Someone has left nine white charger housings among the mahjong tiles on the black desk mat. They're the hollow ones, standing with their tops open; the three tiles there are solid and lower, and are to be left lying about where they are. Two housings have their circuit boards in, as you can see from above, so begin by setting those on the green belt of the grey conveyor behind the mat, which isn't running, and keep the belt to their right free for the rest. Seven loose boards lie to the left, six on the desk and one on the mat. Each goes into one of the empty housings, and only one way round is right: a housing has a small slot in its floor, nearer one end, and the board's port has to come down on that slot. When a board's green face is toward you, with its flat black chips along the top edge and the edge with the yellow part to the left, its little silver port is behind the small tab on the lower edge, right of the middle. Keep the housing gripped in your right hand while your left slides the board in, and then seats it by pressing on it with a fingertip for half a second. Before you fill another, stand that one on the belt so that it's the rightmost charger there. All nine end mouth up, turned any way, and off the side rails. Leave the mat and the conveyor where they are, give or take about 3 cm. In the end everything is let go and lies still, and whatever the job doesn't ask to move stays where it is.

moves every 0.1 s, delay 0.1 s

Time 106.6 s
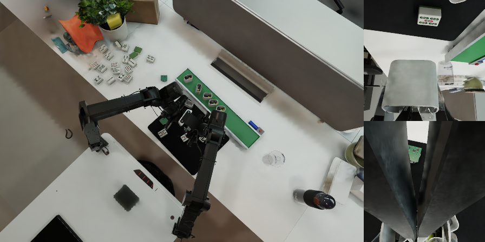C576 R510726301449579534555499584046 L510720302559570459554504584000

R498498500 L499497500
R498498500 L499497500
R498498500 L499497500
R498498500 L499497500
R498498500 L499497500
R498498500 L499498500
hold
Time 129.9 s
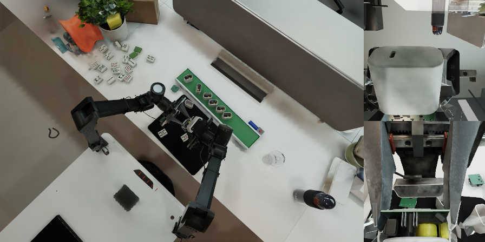C576 R507726302428539557563502578046 L510715302578511438562503578037

L500499499501501500514
L500499499501501500514
L500499500500500501510
hold
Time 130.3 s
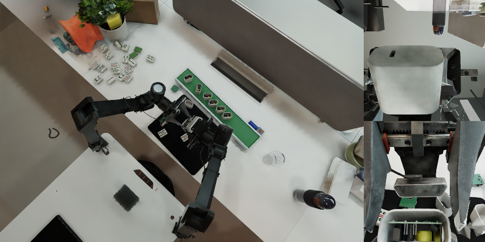C576 R507726302428539557563502578046 L510715302577512438563503578050

R501502499498500498490 L501497501501499502500
R501503499497500497490 L502495501502498503500
R502505498496501496490 L502494501504498505460
R502505498495501495490 L501494500504499505460
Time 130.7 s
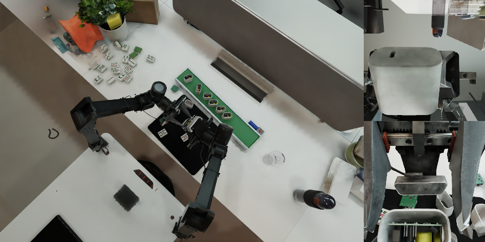C576 R508726302429542556563502578046 L510714303577516439562503579037

R502504499495501494490 L499496499505499506464
R501504498495500494490 L499498499505499507483
R501505498494500494490 L499498500506499508500
R502505497494500494490 L498499500506500508500
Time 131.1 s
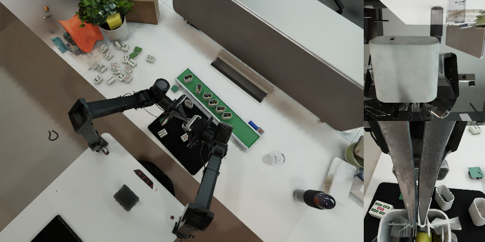C576 R508726302431549554563502578046 L510713303576525440561503579000

R502505497493501493490 L497501499507500509500
R502505496493501492490 L496502499507500510500
R502505496492500491490 L496504499508499511500
R503505496492500491490 L496507500508499512500
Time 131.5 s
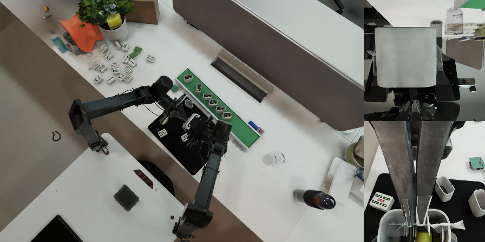C576 R509725302436558551563501578046 L510712303573538443561501579000

R503505495491500490490 L497508500509500514500
R503505495491500490490 L496509500509500514500
R502504495490500489490 L495510499510500515500
R503505494490500489490 L495510499510499515500
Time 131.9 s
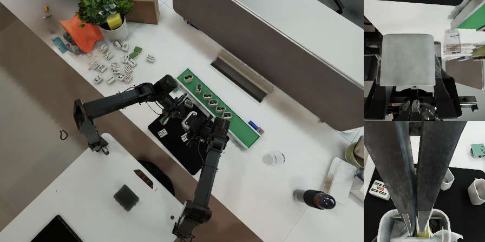C576 R509725301443569545563501578046 L510713303566555449561501579000

R503505493490500490490 L495509499509499514500
R504505494490500490490 L495509499509500514500
R502504496494500494490 L497506499505500509500
R500503497497500498490 L497503497501500504500
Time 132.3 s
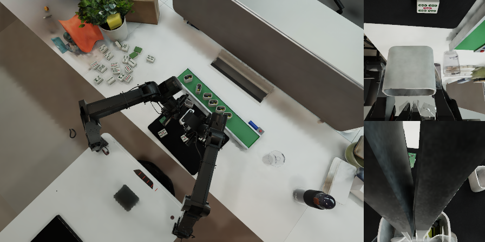C576 R510725301450578538562501578046 L510715303557568455561500579000

R500502498 L498501498
R501502498
R501502498 L498500499
R501502498 L498501499
R501502498 L498501499
R501502497 L498501499
R500502497 L498501499
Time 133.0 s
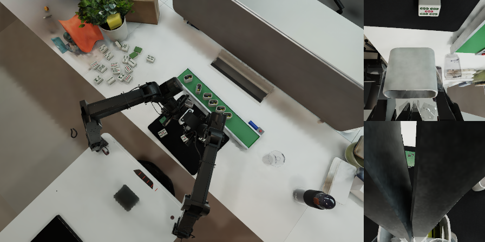C576 R510725301450578538562501578046 L510715302557569455561501579000

R500502497 L498501499
R501503497 L498501499
R501502497 L498500500
R500502497
R501502497
R501502497
R501502497
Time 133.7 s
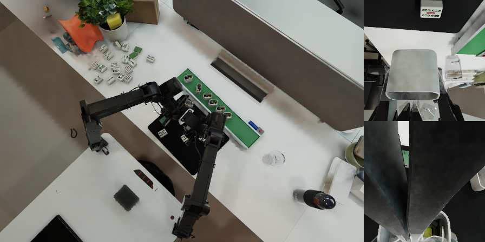C576 R510725301450578538562501578046 L509715302556569455561502579000

R500502498 L502506499500499501500
R500501499 L503512499501499502500
R498493500502500500490 L502518499501499504500
R496486501504499500490 L500522499500499506500
R496488501504499500490 L499517500499499505500
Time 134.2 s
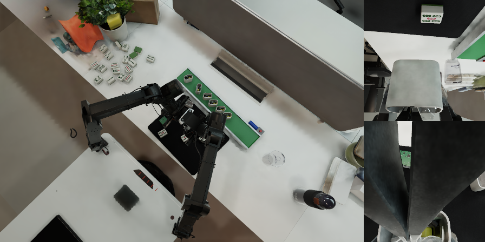C576 R510725301451578538562501578046 L510718302556570455561502579000

R495488501504499501490 L498514500500499505500
R494487502504499502490 L497513500500499505500
R494487502505498502490 L497513501500499505500
R494487501505498502490 L497513500500499505500
R494487502505498502490 L497513500500499505500
